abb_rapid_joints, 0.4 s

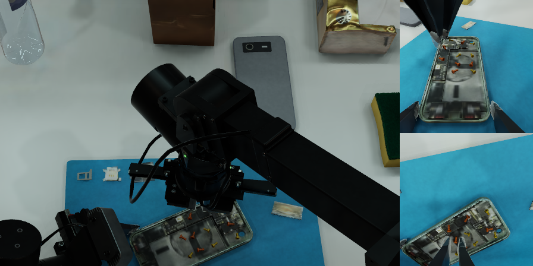R joints 40 128 105 -67 1 50, 332 -20 51, 2 1 -100, -16 -99 -1, 10. L joints -27 108 21 58 34 20, 276 52 14, 38 -83 -41, -91 -41 -1, 73. Camera 3 0 860, 47 -2 -88, -1 -100 2
T_ROB_R: MoveAbsJ [40.0,128.1,105.0,-67.5,1.3,49.6], vmax, fine, tool0;
T_ROB_R: g_MoveTo 9.5;
T_ROB_L: MoveAbsJ [-27.0,107.7,21.1,58.3,34.4,20.0], vmax, fine, tool0;
T_ROB_L: g_MoveTo 73.1;

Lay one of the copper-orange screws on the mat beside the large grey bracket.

T_ROB_R: MoveAbsJ [41.0,130.6,108.3,-69.3,1.2,50.7], vmax, fine, tool0;
T_ROB_R: g_MoveTo 9.1;
T_ROB_L: MoveAbsJ [-27.1,107.9,21.1,58.0,34.6,20.1], vmax, fine, tool0;
T_ROB_L: g_MoveTo 60.8;
